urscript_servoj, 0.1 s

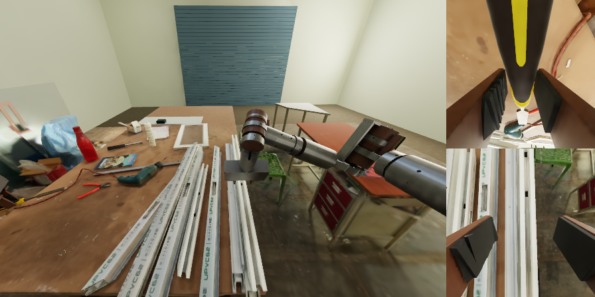R joints -3 84 25 -84 51 110 77, 611 -80 190, 51 -3 -86, -2 -100 2, 59. L joints -35 14 59 -35 -130 84 -89, 590 888 98, 13 -18 -98, 81 59 0, 26. Torso joints 348. Base. Camera 145 0 607, 87 0 -50, -1 -100 0
servoj([-0.0573, 1.4675, 0.4313, -1.4698, 0.8956, 1.9134, 1.3521]) # right
rq_move(47) # right
servoj([-0.6061, 0.2404, 1.0358, -0.6058, -2.2662, 1.4612, -1.5618]) # left
rq_move(162) # left
set_torso([0.348])
set_base([0.000, 0.000, 0.0000])

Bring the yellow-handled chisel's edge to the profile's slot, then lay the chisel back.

rq_move(53) # right
servoj([-0.5890, 0.2404, 1.0359, -0.6109, -2.2780, 1.4426, -1.5597]) # left
rq_move(255) # left
set_base([0.000, 0.000, 0.0002])
